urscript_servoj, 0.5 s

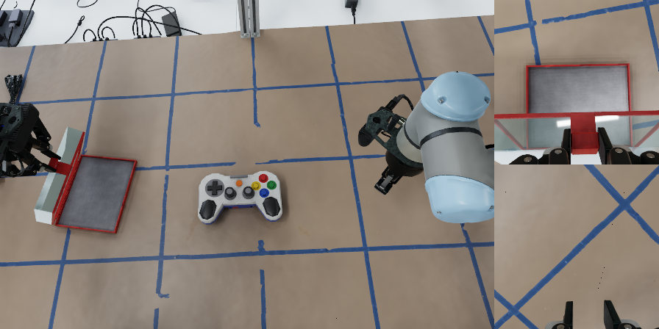R joints 85 -90 125 -125 -91 -51, 435 -282 122, 0 0 -100, 71 -70 0, 30. L joints -62 -95 -108 -74 81 -232, 492 435 187, -3 -20 -98, -98 17 0, 27. Camera 171 -12 823, 42 4 -91, -3 -100 -6
servoj([1.4810, -1.5711, 2.1807, -2.1879, -1.5849, -0.8933]) # right
rq_move(166) # right
servoj([-1.0812, -1.6560, -1.8880, -1.2893, 1.4155, -4.0465]) # left
rq_move(176) # left

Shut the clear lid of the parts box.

rq_move(167) # right
servoj([-1.2248, -1.6145, -1.9963, -1.1042, 1.5668, -4.2012]) # left
rq_move(255) # left
